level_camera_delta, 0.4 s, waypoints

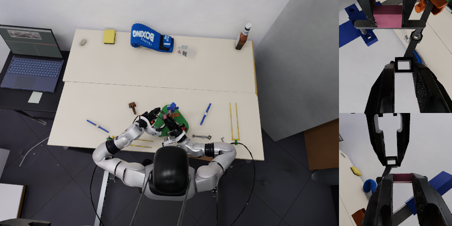R -3 871 281, -61 -39 68, 58 -81 6, 20. L -47 860 319, 54 41 73, -57 82 -5, 18. Camera 1079, 1 94 33, 100 -1 0

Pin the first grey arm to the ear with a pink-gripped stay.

R499501507499500500480 L500500500500500500482
